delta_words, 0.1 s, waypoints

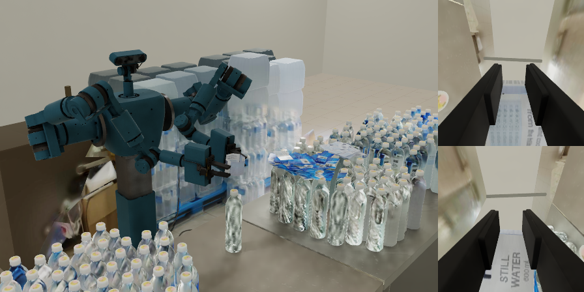R 24 648 1523, 88 3 -47, -2 100 3, 22. L 82 642 1602, 65 10 -75, 9 -99 -6, 22. Base. Camera 984, 0 34 94, 100 0 0

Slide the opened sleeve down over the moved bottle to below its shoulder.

R right 3 away 2 tipnear 1 tipright 1 close 1 L right 2 tipright 1 close 1 B500500500
